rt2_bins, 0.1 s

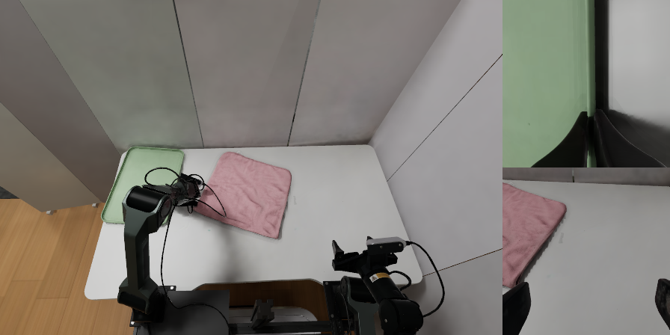R 109 -287 255, 83 4 -55, 7 -100 3, 96. L 370 308 15, 23 51 -83, -9 -84 -53, 6. Camera -105 23 981, 55 -4 -84, -3 -100 2

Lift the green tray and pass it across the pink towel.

0 133 125 128 124 132 132 25 125 126 135 134 128 126 255
